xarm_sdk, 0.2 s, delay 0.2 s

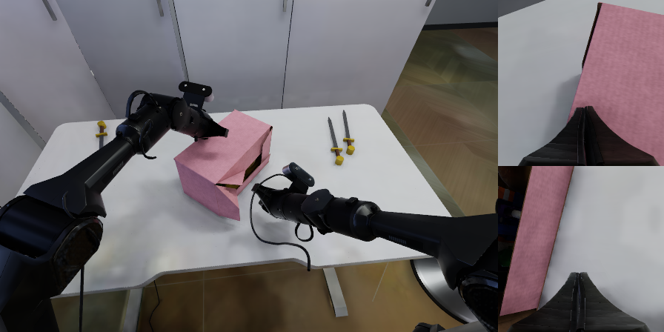R 341 -74 55, 60 36 -72, -28 -74 -61, 0. L 504 55 158, 59 -27 -76, -42 -91 0, 0. Camera -15 -10 607, 65 -5 -76, -7 -100 0
right.set_servo_cartesian([340.9, -74.2, 55.5, -139.7, -19.9, -36.8])
right.set_gripper_position(0)
left.set_servo_cartesian([504.3, 55.5, 157.6, -179.6, -40.8, -25.1])
left.set_gripper_position(0)

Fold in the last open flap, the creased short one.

right.set_servo_cartesian([305.7, -52.7, 60.3, -132.7, -35.1, -35.4])
